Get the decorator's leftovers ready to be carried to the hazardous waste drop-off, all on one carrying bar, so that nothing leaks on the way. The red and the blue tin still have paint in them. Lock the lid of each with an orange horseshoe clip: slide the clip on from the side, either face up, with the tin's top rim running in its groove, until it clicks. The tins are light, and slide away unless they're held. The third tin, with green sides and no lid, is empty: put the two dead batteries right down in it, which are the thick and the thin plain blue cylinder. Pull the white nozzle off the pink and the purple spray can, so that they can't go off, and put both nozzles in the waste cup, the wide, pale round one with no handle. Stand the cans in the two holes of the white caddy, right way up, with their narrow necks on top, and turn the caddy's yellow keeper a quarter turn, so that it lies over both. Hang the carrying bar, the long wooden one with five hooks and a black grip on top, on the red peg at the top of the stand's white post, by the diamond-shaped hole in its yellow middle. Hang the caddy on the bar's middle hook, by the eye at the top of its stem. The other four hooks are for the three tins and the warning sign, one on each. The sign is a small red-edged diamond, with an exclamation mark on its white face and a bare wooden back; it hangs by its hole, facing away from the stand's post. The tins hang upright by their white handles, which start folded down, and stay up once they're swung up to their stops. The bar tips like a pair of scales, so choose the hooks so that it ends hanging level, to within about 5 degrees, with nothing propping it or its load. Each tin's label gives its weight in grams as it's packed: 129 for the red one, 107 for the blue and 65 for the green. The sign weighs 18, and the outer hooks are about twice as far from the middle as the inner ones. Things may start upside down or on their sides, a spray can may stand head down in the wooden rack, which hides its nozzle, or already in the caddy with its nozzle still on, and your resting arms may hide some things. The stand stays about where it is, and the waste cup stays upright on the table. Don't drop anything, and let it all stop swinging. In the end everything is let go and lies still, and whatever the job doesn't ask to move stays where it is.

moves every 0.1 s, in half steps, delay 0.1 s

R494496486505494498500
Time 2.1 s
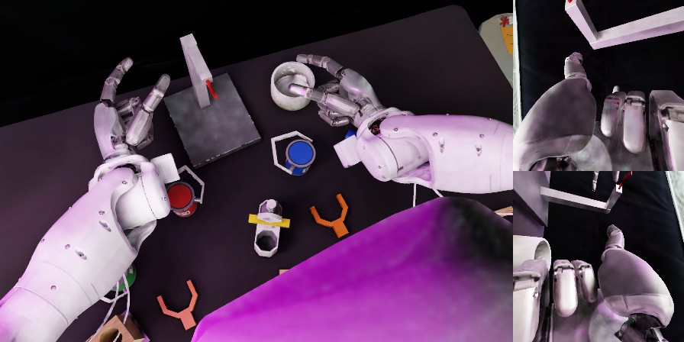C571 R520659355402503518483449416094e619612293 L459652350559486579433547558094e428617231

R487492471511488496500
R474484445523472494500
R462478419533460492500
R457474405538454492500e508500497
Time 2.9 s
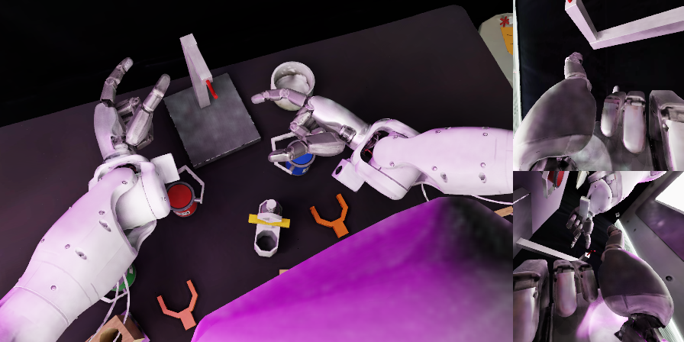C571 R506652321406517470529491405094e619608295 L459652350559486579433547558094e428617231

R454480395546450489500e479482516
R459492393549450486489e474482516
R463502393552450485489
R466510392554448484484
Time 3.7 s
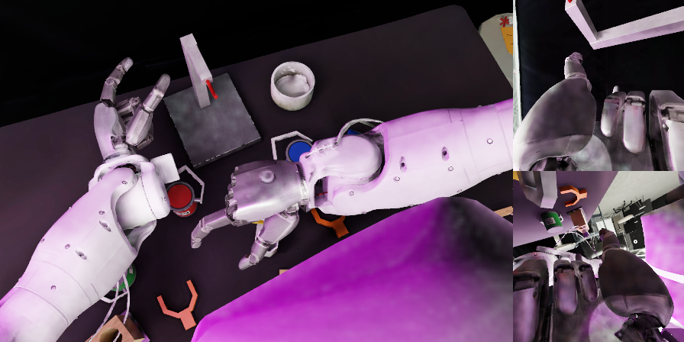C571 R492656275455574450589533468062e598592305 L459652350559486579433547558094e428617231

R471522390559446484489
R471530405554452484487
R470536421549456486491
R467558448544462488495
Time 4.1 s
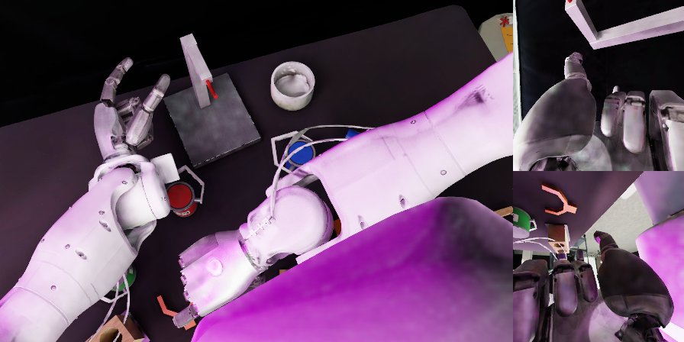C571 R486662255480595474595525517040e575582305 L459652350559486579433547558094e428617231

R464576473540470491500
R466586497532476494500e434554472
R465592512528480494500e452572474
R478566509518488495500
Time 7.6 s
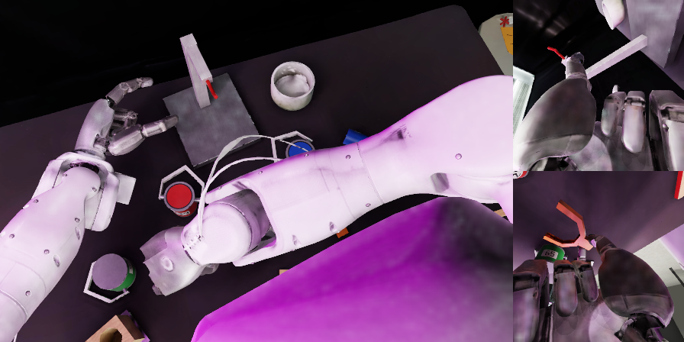C571 R473682276493599509598505520017e564601300 L459666341586533539451527583090e424607233

R497490543500516500490 L505546471486552551495
R498496521500508500490 L507546472486550551500
R499498506 L507544472486550551500
Re507514499 L505538476488544543495
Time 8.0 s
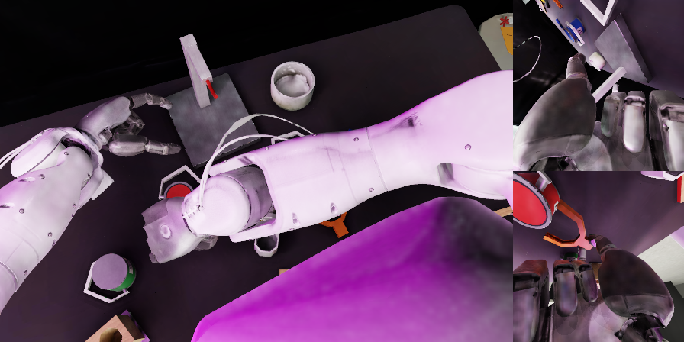C571 R472680284494599510599505509017e567601301 L459676334573569501477523595085e427600241

Re508516497 L505532480489538537495
L504522487492526525500
L504512493496514513500
L502506496499506506500
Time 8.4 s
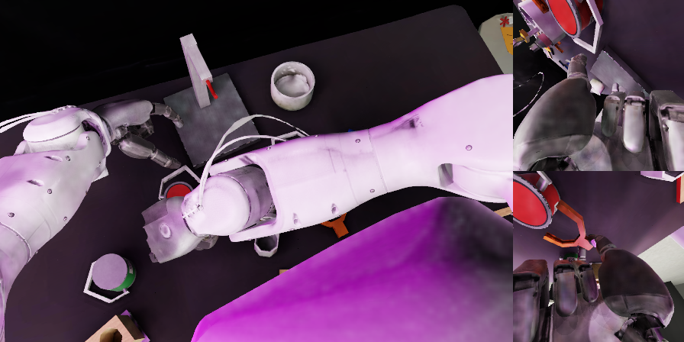C571 R472680284494599510599505509017e567602301 L459682331552583480495526596080e431597247

hold
hold
hold
hold
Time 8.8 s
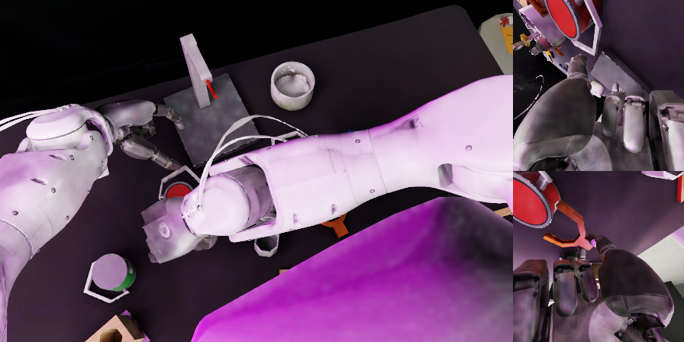C571 R472680284494599510599505509017e567603301 L459682331551584479496526596080e432597248

hold
R501500503 L498508495
R500502504 L498514490
R501502507499500502490 L500520487
R499500506498500504490 L501522485
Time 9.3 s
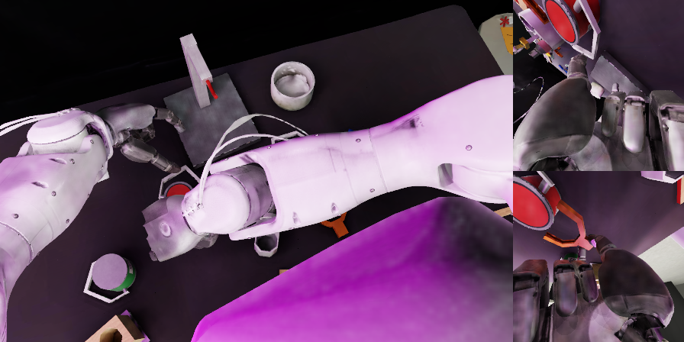C571 R472680285494599510599505509017e568603301 L459684329551584480496526596080e431597247

R498500508 L501514485
R499500506 L502506487
Re507510499 L501502494
Re507510499
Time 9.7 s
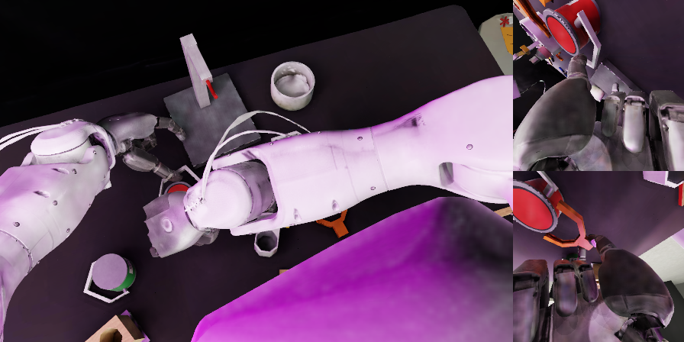C571 R472681286493599510599506509017e568603301 L459687327551584479496526596080e431598246

hold
hold
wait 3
R498500504501500503490
R497500510
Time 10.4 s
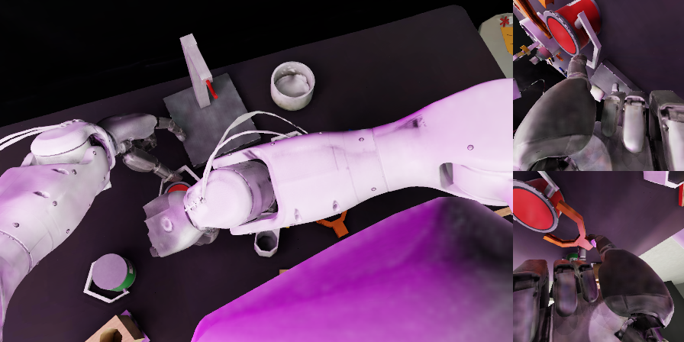C571 R472681286493599510599507509017e569604301 L459687326551584479496526596080e430598246

R497498514
R498498513
R497498514499500502490
R497498514
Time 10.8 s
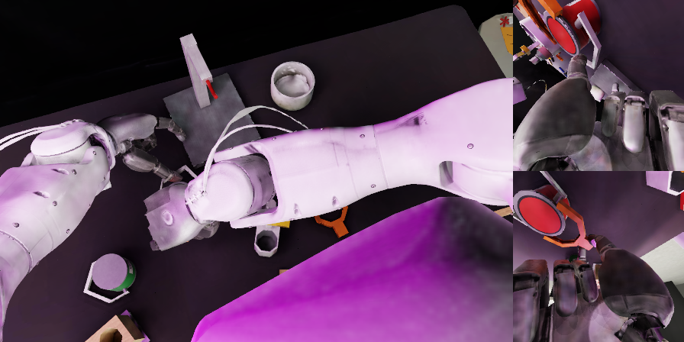C571 R472680289492599510599507509017e569604301 L459687326551584479496526596080e430598246

R497500516497500501490
R497500521
R498498517497500501490
R499498515
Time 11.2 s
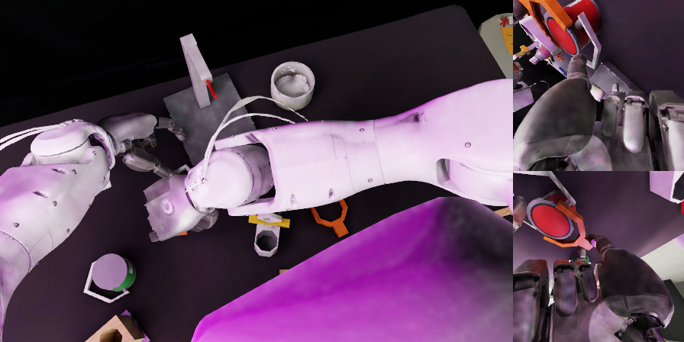C571 R471680292491599508599508509017e569604301 L459687327551584480496526596080e430598246

R497500514
R497500512
R497500510
R498500513
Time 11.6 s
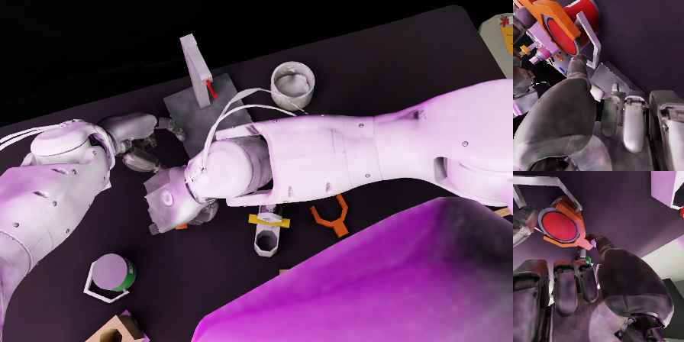C571 R471680295491599507599508509017e568604301 L459687326551584479496526596080e430598246

R499498506
R500500504
R500500504e503510499
R498500504
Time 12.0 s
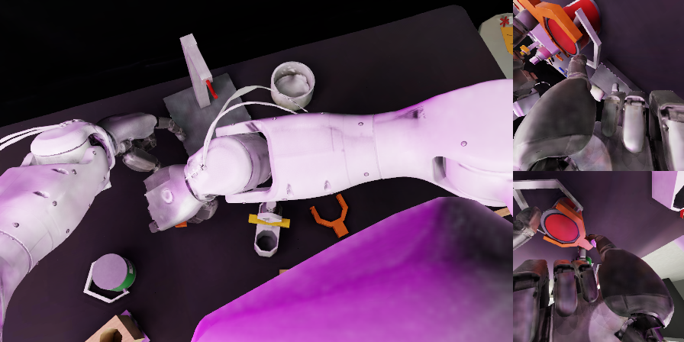C571 R471680296491599507599508509017e568604301 L459687327551584480496526596080e430598246

R500500504
R500500504
R500500504
R500500504
R500500504501502498521
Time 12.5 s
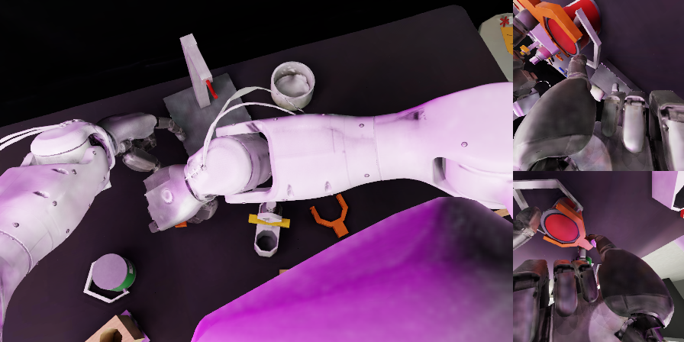C571 R471680296491599507599508509017e568605300 L459687327551584480496526596080e430598246

R500500504501502498521
R498500504502500501513
hold
hold
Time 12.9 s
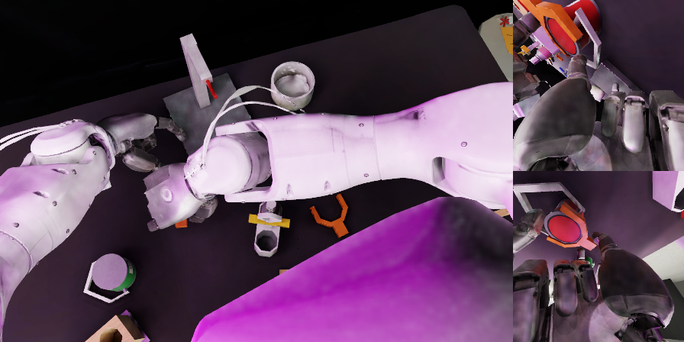C571 R471680296491599507599508509033e568605300 L459687326551584479496526596080e431598246

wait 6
R500484500 L496492509
R500468500 L494484517
R505454507 L499456515500504496500
R511444510500504500500 L504432511503508490500
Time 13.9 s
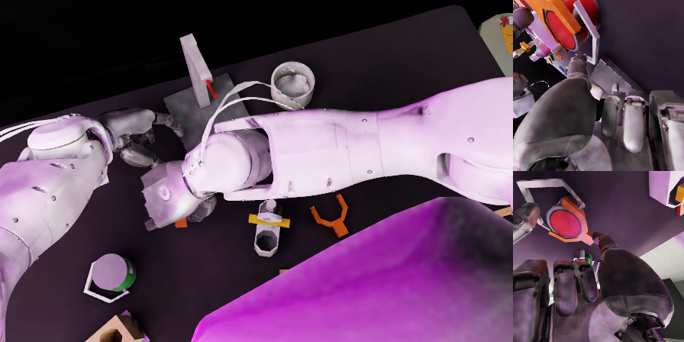C571 R471676296491599507599508509033e570603301 L459684328551583479497526596080e431597247

R535446528500512500500 L513412506512516479500
R558454546500518500500 L524400501517524470500
R575452561500522500500 L498400508520510486500
R585446566500526500500 L469402518524494501500
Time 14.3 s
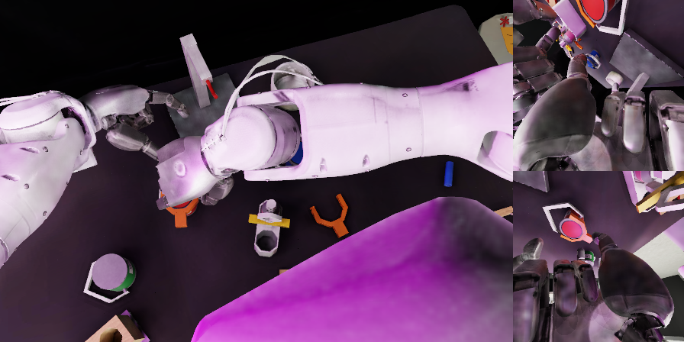C571 R480664303492599508600508499033e581597305 L462665330560577480512517598080e428592244

R588446570500528500500 L464418514525488508500e465474445
R586446569500526500500e586458498 L470436507525486512500e466482441
R586444569501526498500e581456493 L491452487523498511500
R586444569503526499500 L516464468523510511500
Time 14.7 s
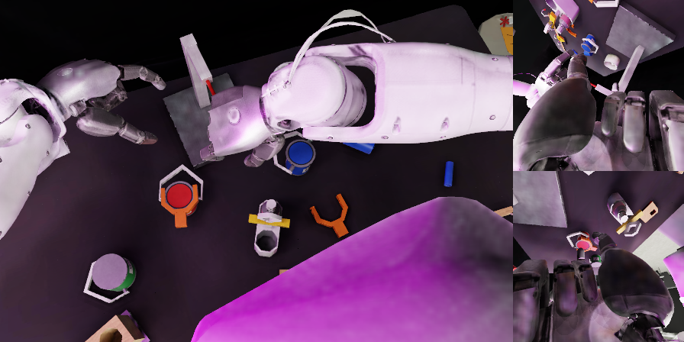C571 R498653316494599509597508479033e600590305 L456648331556583498505499600080e421586233

R583448563502524501500 L544478442525522512500
R577452560500524500500 L567484422527532513500
R553466542500516500500 L574492418528536511500
R531480524500510500500 L575500416528536511500
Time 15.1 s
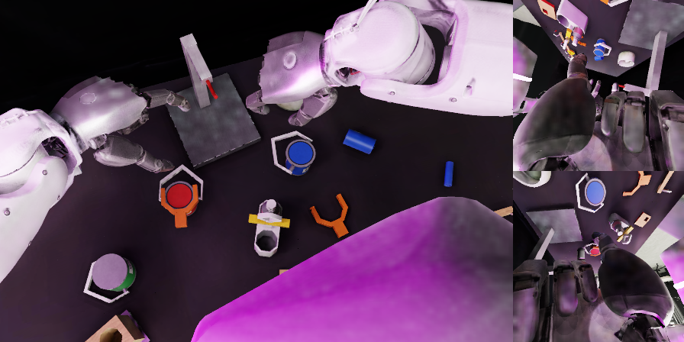C571 R514642329496599510592508462033e614584302 L468644318548587505526480595080e417584222

R515490510 L576514417525530512488
R505496503 L575526421524526510488
L574538423522524509484
L573548424521522508488
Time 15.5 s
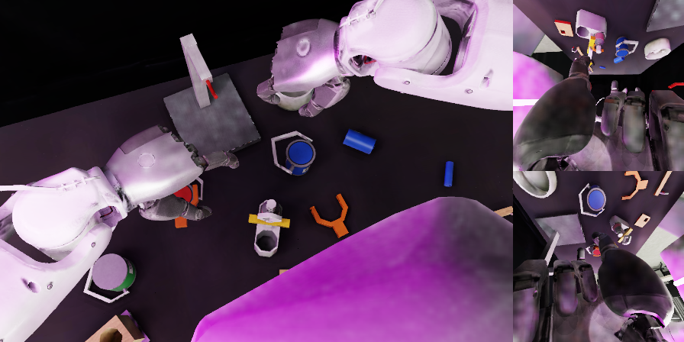C571 R517640331496599510591508459033e616583301 L485648301543590512549466580064e415585215

L575552430520522510483
L575554434519520511488
L580556455514520516491
L584560474512520521494
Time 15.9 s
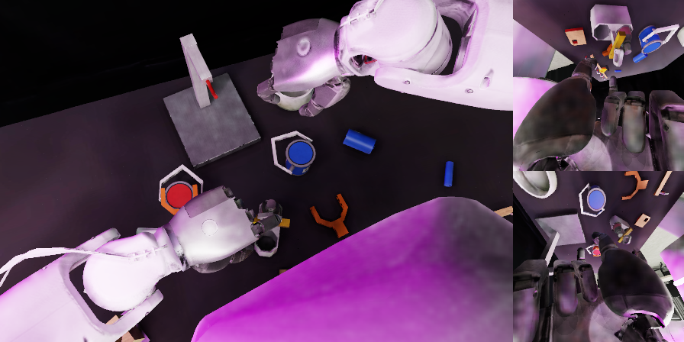C571 R517640331496599510591508459033e617583301 L502659287537591519564461566040e416588219

L589562499510518529500
L593564519507516535500
L595564529507518537500
L598566532507518537500
